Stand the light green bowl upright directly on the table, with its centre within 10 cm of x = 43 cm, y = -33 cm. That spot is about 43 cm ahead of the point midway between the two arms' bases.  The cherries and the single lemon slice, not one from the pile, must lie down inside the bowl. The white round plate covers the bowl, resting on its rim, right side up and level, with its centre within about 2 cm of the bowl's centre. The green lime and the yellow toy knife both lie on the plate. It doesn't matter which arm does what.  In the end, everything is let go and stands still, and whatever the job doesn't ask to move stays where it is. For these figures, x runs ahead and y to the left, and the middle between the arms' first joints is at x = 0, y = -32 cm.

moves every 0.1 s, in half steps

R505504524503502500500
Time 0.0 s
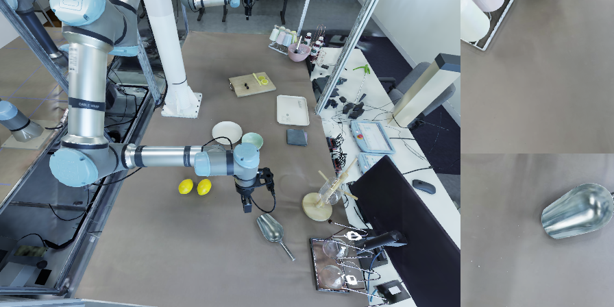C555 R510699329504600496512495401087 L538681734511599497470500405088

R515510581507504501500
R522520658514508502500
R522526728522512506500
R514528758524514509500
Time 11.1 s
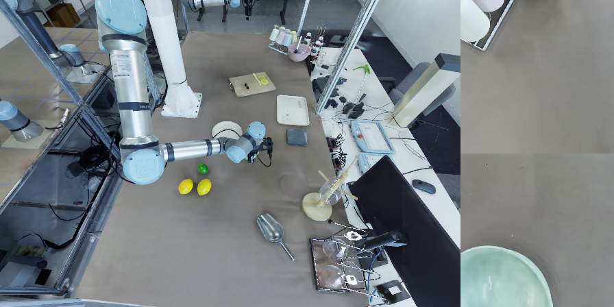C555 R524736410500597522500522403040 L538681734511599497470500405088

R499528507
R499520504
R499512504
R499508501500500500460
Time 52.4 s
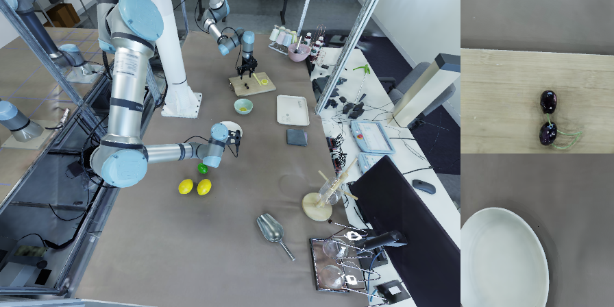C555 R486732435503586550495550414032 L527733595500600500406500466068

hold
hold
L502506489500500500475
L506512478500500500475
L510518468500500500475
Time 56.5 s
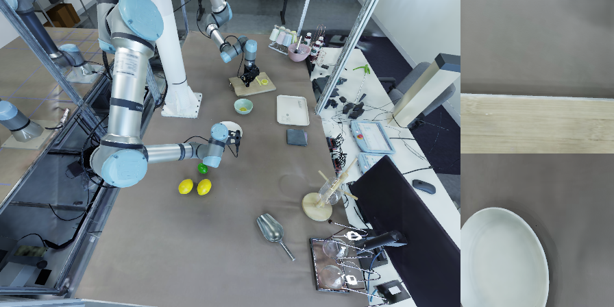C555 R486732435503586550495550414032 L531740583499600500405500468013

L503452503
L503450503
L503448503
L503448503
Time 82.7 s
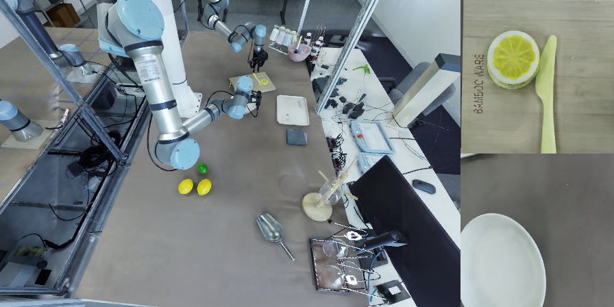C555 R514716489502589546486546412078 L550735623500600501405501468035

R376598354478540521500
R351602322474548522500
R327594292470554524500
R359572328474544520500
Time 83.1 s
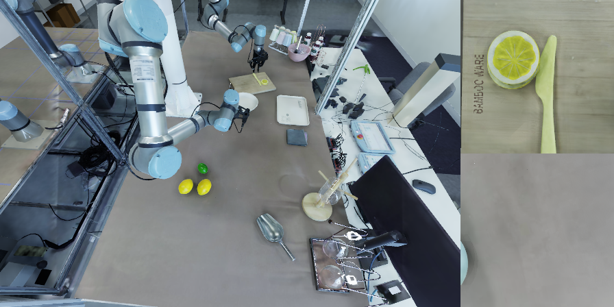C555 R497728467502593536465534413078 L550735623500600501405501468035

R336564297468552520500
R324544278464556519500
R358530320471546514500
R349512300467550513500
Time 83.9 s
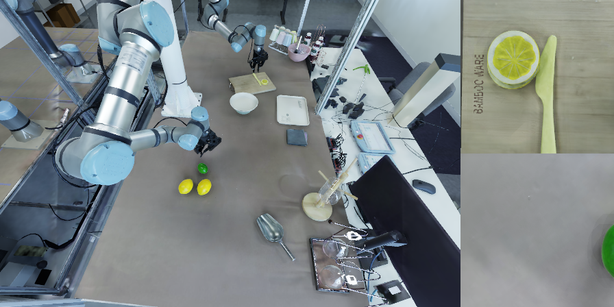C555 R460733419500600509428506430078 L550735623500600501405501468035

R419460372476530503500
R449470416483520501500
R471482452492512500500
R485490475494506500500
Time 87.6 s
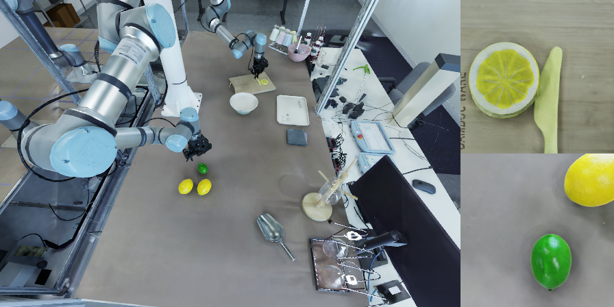C555 R452729406500600500421500439078 L552746618500600500405500468015

L494494497
L491488495
L488476495
L488466495
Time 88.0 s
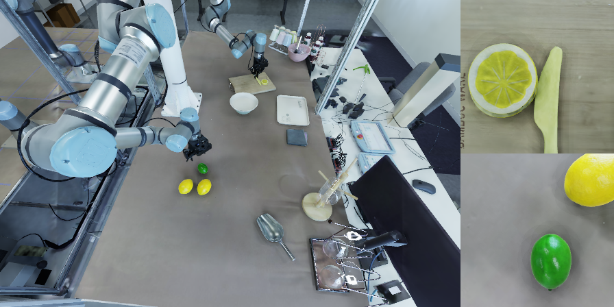C555 R452729406500600500421500439078 L551745617500600500405500468015

L488460495
L491456498
L496452499
L497452500
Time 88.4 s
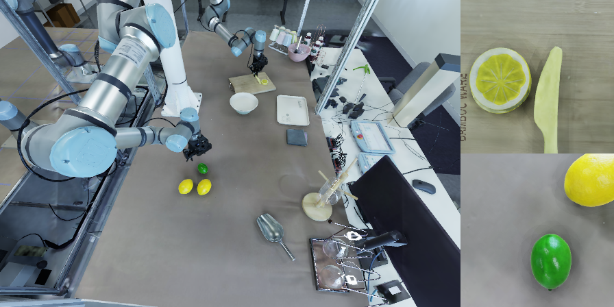C555 R452729406500600500421500439078 L550740617500600500405500468015

L499450501
L500450500
L500448500
L500448500
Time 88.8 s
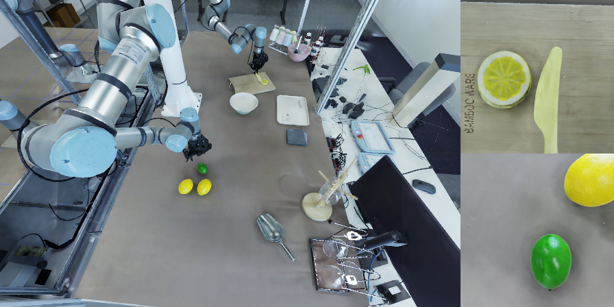C555 R452729406500600500421500439078 L549734617500600500405500468015

L500452500
L501452501
L501452501
L501450501
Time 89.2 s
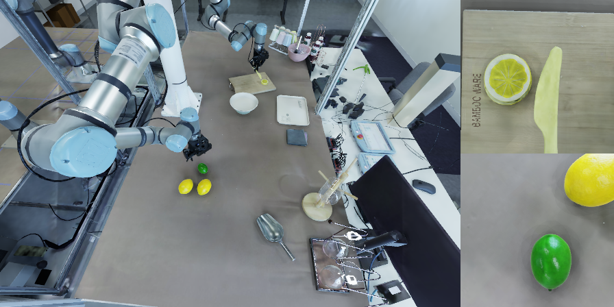C555 R452729406500600500421500439078 L549729617500600500405500468015

L501450501
L500448500
L500448500
L500448500
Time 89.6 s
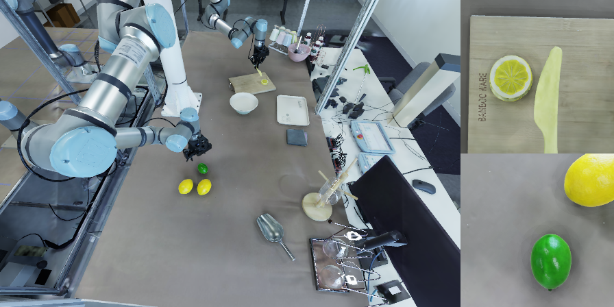C555 R452729406500600500421500439078 L549723617500600501405500468015

L500448500
L501452499
L501464499
L501476499
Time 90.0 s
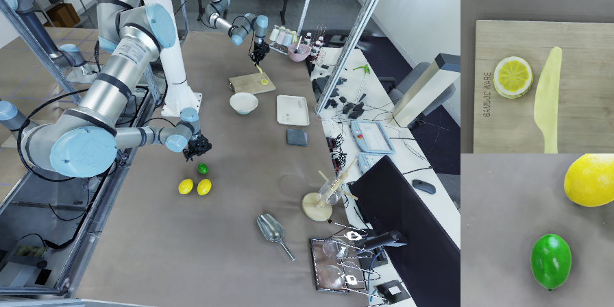C555 R452729406500600500421500439078 L549718617499600501405500468015

L501486499
L501492499
L501494499
hold
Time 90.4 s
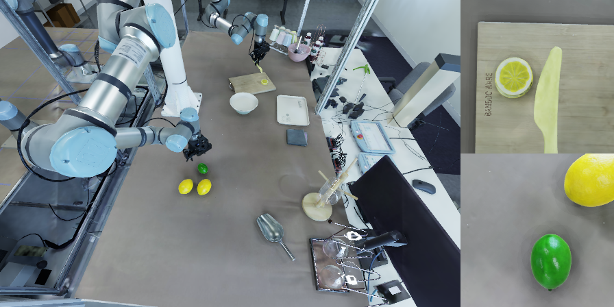C555 R452729406500600500421500439078 L549716617500600500405500468015

hold
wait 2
L499508477
L496520415
L483536325503502500490
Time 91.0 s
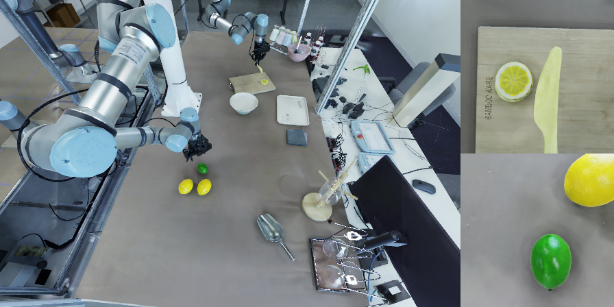C555 R452729406500600500421500439078 L550716613500600500405500468015

L460548226
L460542258
L430538196
L440526272
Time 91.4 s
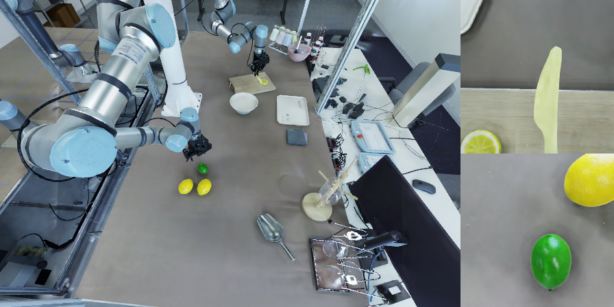C555 R452729406500600500421500439078 L545721583500600501405500469015

L407518221
L425512288
L398502250500498500490
L417500311
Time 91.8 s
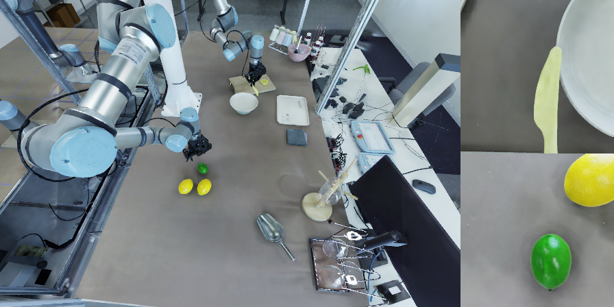C555 R452729406500600500421500439078 L536722554500600501405500469015

L403494301497498500490
L413492331
L433494377
L454496420
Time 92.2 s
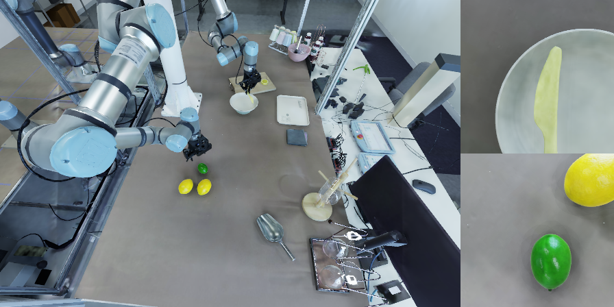C555 R452729406500600500421500439078 L526721534500600500405500468015

L472500456
L485502478
L491502492
L497504500
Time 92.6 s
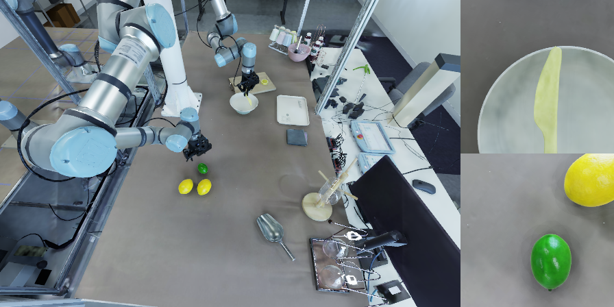C555 R452729406500600500421500439078 L524721529500600500405500468015

L500504506
L502504507
L502504507
L502504507
L502504507
L502504507
L502504507
L502504507
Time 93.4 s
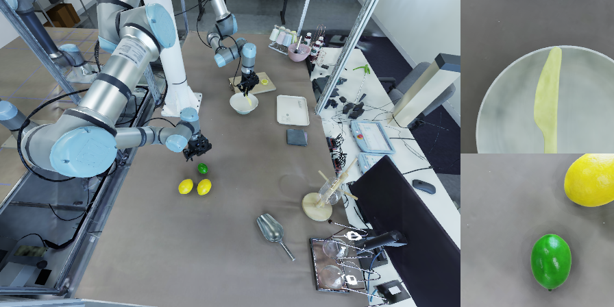C555 R452729406500600500421500439078 L523721529500600500405500468015

L503502506
hold
hold
L503496497
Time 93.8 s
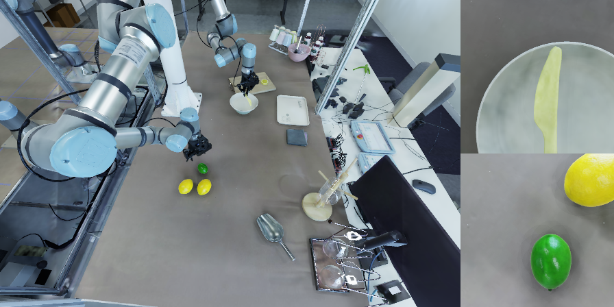C555 R452729406500600500421500439078 L524722530500600500405500468015

L503496497
L500496497
L500496497
L500498497
L500498497
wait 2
L497510497
L494522497
L493532499
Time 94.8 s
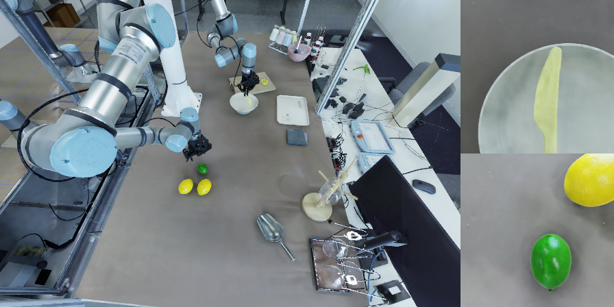C555 R452729406500600500421500439078 L524722530500600500405500468015

L492542500
L489548501
L492540500
L493540502
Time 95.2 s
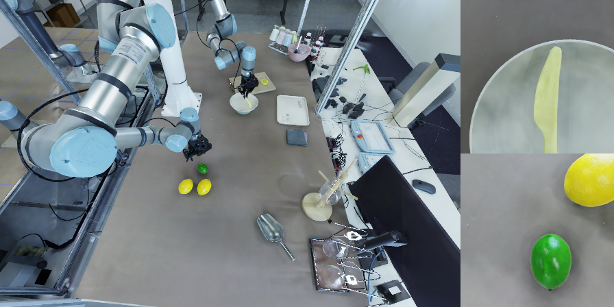C555 R452729406500600500421500439078 L523726530500600500405500468015

L494538500
L494534500
L494528500
L496524502
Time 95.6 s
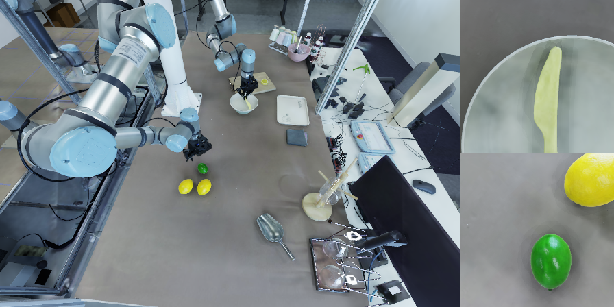C555 R452729406500600500421500439078 L523730530500600500405500468015

L496518502
L497512500
L497508500
L497506500
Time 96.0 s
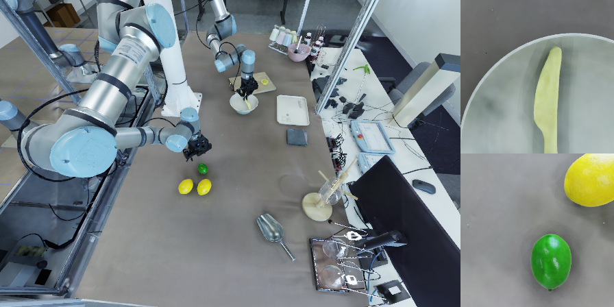C555 R452729406500600500421500439078 L523731530500600500405500468015

L496506499501500501516
L496504499501500501516
L496504499500500500516
L496502499500500500516
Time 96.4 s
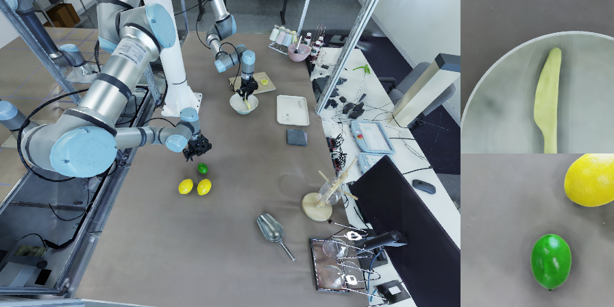C555 R452729406500600500421500439078 L523732530500600500405500468025

L496500499500500500510
L496500499
hold
L497500497
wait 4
L499488499
L499476499
L499464499
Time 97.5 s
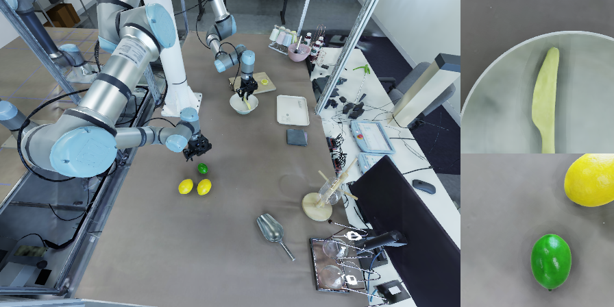C555 R452729406500600500421500439078 L523731530500600500405500468030

L499462499
L503456500500500500540
L504454501500500500540
L503456500500500500540
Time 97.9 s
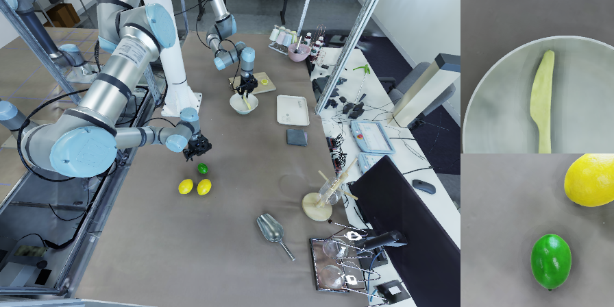C555 R452729406500600500421500439078 L522727530500600501405500468037

L503466500500500500540
L503476500500500500540
L504484498499500499529
L504490498499500499517
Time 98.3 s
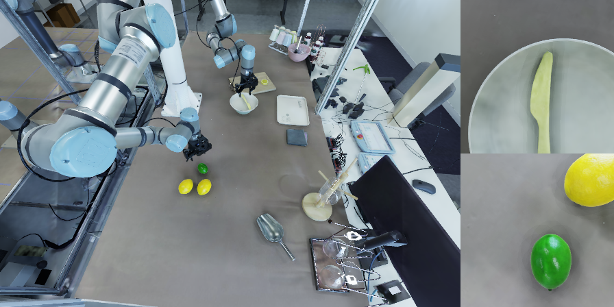C555 R452729406500600500421500439078 L522724530500600501405500468075

L504492498499500499518
L504494501500500500508
L504496501
L504496501
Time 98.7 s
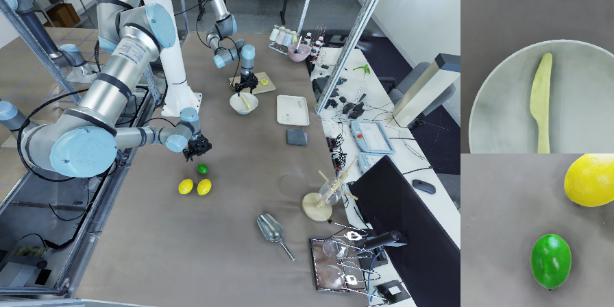C555 R452729406500600500421500439078 L522723530500600501405500468088

L504496501
L504496501
L504496501
L504498501
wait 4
L505496515
L517484561
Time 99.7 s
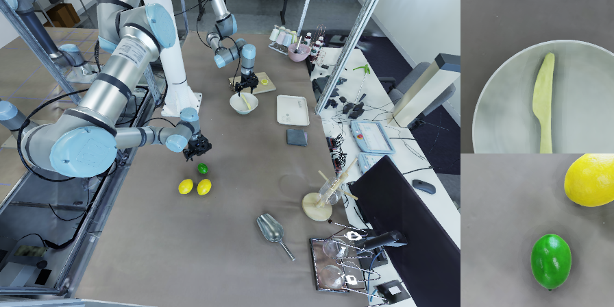C555 R452729406500600500421500439078 L523723530500600501405500468088

L533464627
L542442700
L541416759500498500500
L530428717
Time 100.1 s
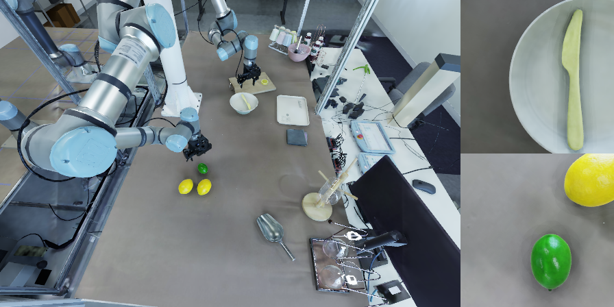C555 R452729406500600500421500439078 L528717550500600500405500468088

L515414733
L501406731500496500500
L491402721
L486414685
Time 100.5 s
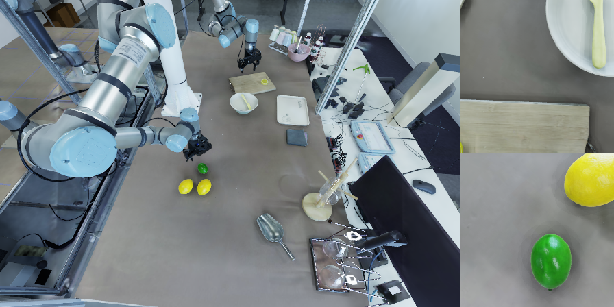C555 R452729406500600500421500439078 L529706577500600500406500467088

L486438628
L488462578
L492480541
L494492522
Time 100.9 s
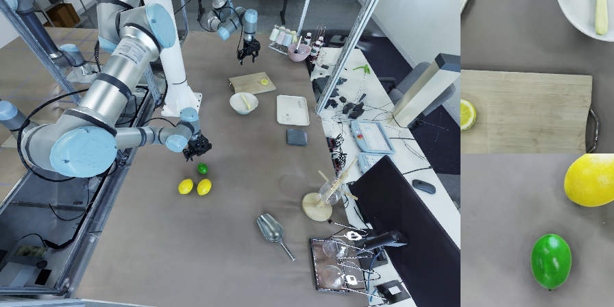C555 R452729406500600500421500439078 L528700589500600500406500466088

L496496510
L497498506
L499500504
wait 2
R504508493
R509516484
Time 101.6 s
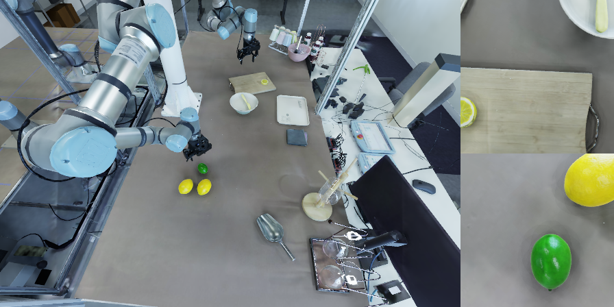C555 R452729406500600500421500439078 L528700590500600500406500466088

R513524477500502500500
R513524477
R516526474
R516528474500504500500
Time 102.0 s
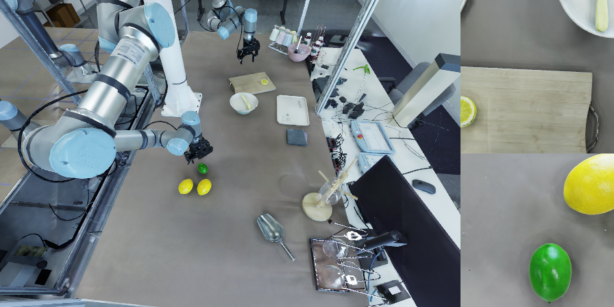C555 R454732403500600500421500439078 L527700590500600500406500466088

R518530471
R520532469
R518532471500504500500
R516534474
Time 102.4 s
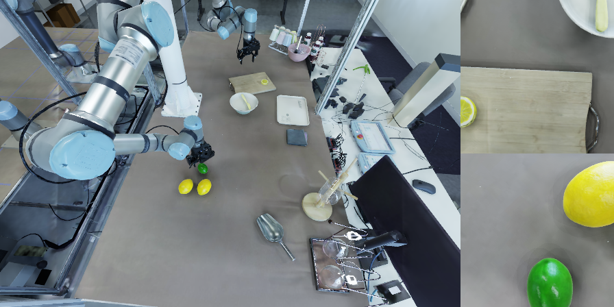C555 R456735400500600500420500440078 L527700590500600500406500466088

R515538478
R510532483
R508536488
R504540493
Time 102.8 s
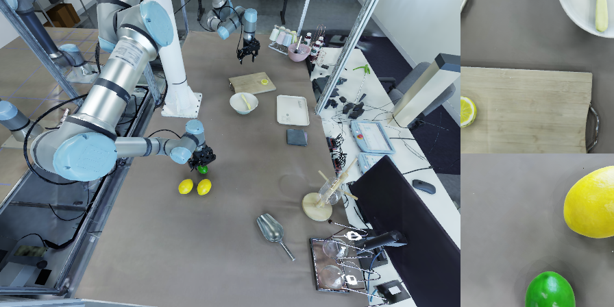C555 R457739397500600500419500441078 L527700590500600500406500466088

R503542497
R501546499
R501538499
R500530500
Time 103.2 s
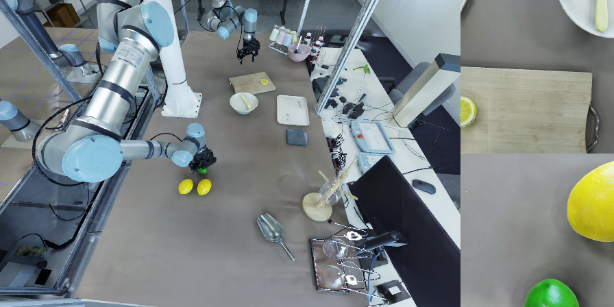C555 R457744397500600500419500441078 L527700590500600500406500466088

R500520500
R500512500
R500506500500500500460
R500504500500500500460
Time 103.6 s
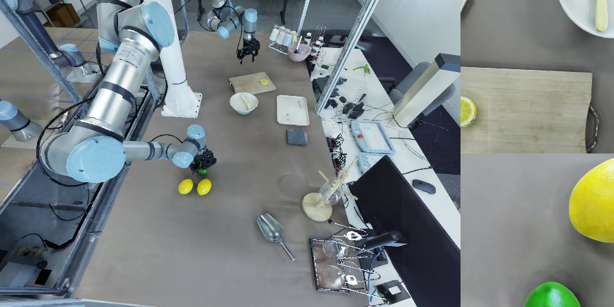C555 R457746397500600500419500441078 L527700590500600500406500466088

R500502500500500500460
hold
R500500500500500500460
R500500500500500500472
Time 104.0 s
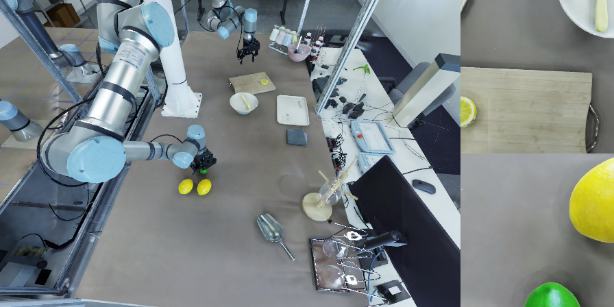C555 R457746397500600500419500441052 L527700590500600500406500466088

R500500500500500500473
R500500500500500500473
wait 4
R500488500
R500476500
R500468500
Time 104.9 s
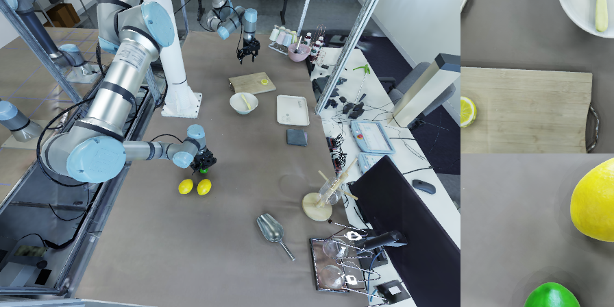C555 R458745397500600500419500441052 L527700590500600500406500466088

R500460497
R498456496
R498452496
R497450497
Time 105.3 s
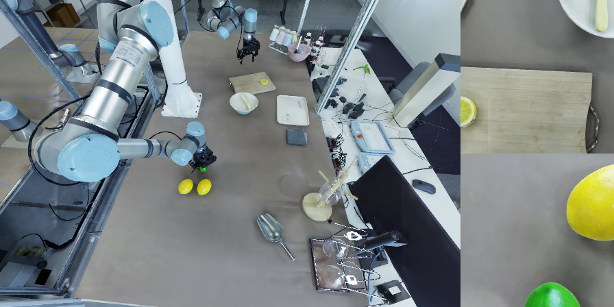C555 R458741397500600500419500441052 L527700590500600500406500466088

R499450499
R499450499
R499462499
R500474497
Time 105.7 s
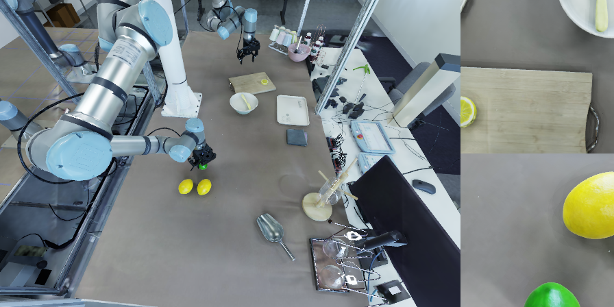C555 R458735397500600500419500441052 L527700590500600500406500466088

R500484497
R500492497
R499494499
R499496499
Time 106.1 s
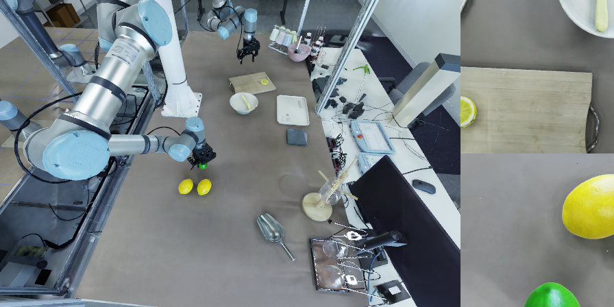C555 R458734397500600500419500441052 L527700590500600500406500466088

R499498499
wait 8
R505500507500498500490
R518506530500492500490
R540512566500480500490
R566518614501468499490
R591516658501454499490
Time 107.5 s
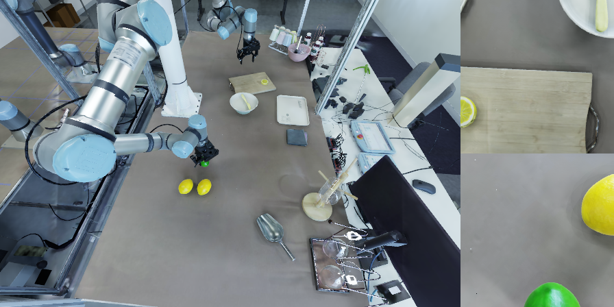C555 R461735403500600500424500436052 L527700590500600500406500466088

R611508699501444499490
R623492731500434500490
R598486686500448500490
R600468699500444500490
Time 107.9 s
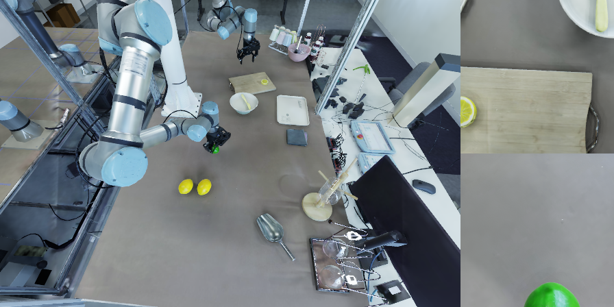C555 R474736427500600500441500419052 L527700590500600500406500466088

R599446709500440500490
R601424727500434500490
R581432682500448500490
R574416681501446499490
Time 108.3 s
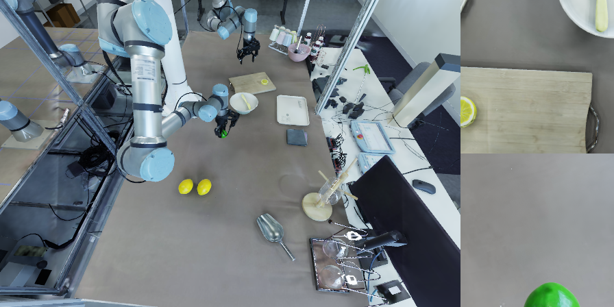C555 R485729451500600499462499407052 L527700590500600500406500466088

R565408670501448499490
R560400663503450500490
R551404643500454500490
R536420612500464500490
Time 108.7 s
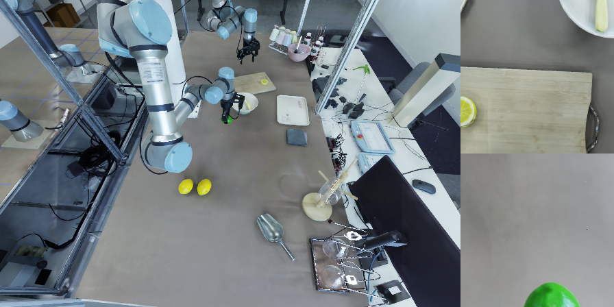C555 R492718470500600500482500402052 L527700590500600500406500466088

R525444574500476500490
R513466545500486500490
R508480524500494500490
R505490513
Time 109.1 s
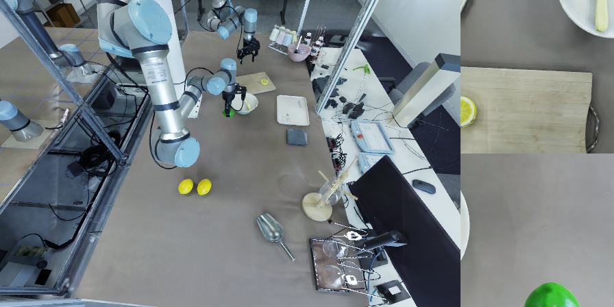C555 R494713476500600499489499401052 L527700590500600500406500466088

R503494508
R503496506
R503498506
R502498504
R502498504
R503498503
R503498503
R503498503
R503498503
R502498504
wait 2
R511506518500494500490
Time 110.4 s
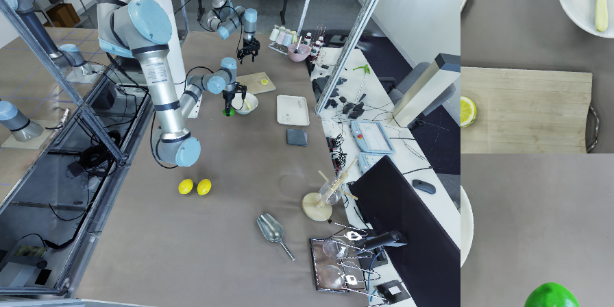C555 R495712477500600500489500401052 L527700590500600500406500466088

R536520565500478500490
R570532628500458500490
R598538695500440500490
R615530742500428500490
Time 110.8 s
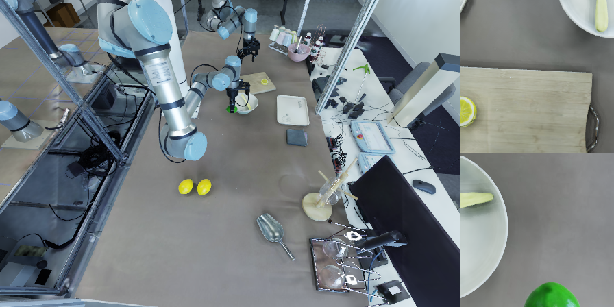C555 R502716490500600500504500400052 L527700590500600500406500466088

R592520700500440500490
R583506697500442500490
R561498656500454500490
R542496611500468500490
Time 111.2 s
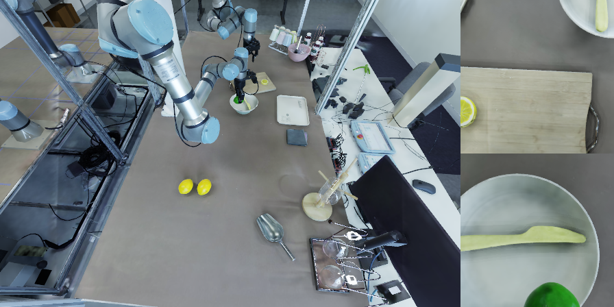C555 R512717513500600500528500404052 L527700590500600500406500466088

R525496571500480500490
R513498539500490500490
R505500521
R502502510
